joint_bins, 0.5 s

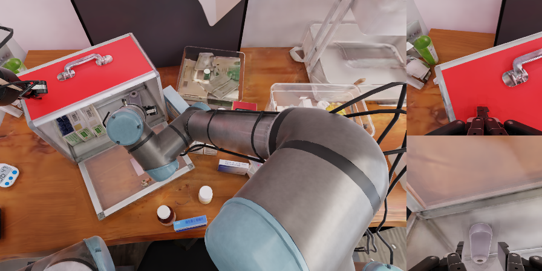R joints 134 -50 97 -172 -109 25, 520 194 58, 62 15 -77, -23 97 0, 49. L joints -67 -64 -130 -47 83 -166, 442 383 261, 48 7 -87, 13 -99 -1, 0. Camera 79 -3 753, 45 -3 -89, -3 -100 2

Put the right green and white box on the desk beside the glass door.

128 127 128 129 128 128 141 128 128 128 128 128 128 0
